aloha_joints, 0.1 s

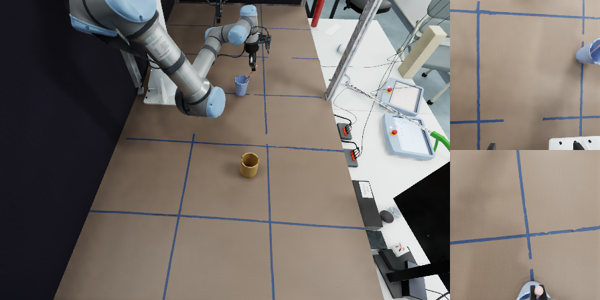R joints 33 -36 89 -100 102 72, 510 -10 194, 17 -2 -99, -11 -99 0, 7. L joints -37 -111 -142 -63 -117 -65, 301 248 325, 0 -10 -99, -1 -99 10, 88. Camera 417 -1125 1004, -4 56 -83, 100 6 0
[-0.644, -1.933, -2.484, -1.094, -2.050, -1.138, 1.00, 0.583, -0.620, 1.558, -1.749, 1.781, 1.253, 0.08]

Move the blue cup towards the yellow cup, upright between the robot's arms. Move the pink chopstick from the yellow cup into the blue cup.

[-0.644, -1.933, -2.484, -1.094, -2.050, -1.138, 1.00, 0.581, -0.626, 1.553, -1.739, 1.780, 1.255, 0.35]
